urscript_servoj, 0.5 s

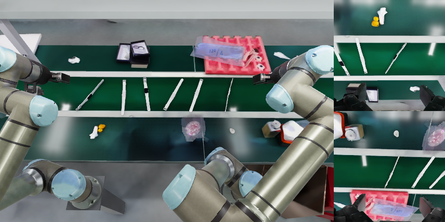R joints 45 -127 111 -95 -71 -40, 371 -432 423, 47 1 -88, 0 100 1, 88. L joints 71 -126 113 -104 -81 -15, 375 434 421, 47 2 -88, 1 100 2, 87. Camera -161 -36 1083, 51 1 -86, 1 -100 -1
servoj([0.7814, -2.2204, 1.9386, -1.6545, -1.2377, -0.7060]) # right
rq_move(0) # right
servoj([1.2451, -2.2075, 1.9678, -1.8091, -1.4144, -0.2613]) # left
rq_move(2) # left

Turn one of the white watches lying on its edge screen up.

servoj([0.9041, -2.1264, 1.9560, -1.7723, -1.3242, -0.5620]) # right
rq_move(109) # right
servoj([1.1267, -2.2254, 2.0504, -1.9609, -1.4706, -0.3031]) # left
rq_move(128) # left
